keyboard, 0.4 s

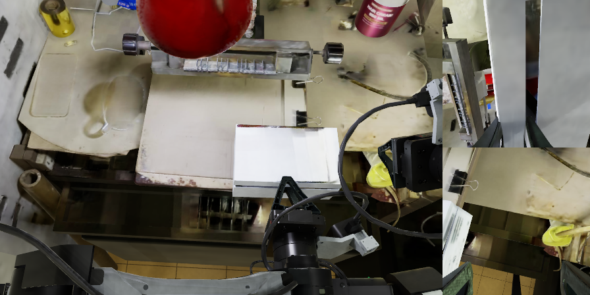R 277 474 208, -10 83 55, 98 0 18, 66. L 107 518 161, 3 29 96, -3 96 -29, 18. Camera 705, 1 91 40, 100 -1 0

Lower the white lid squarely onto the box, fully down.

L> r1 z13
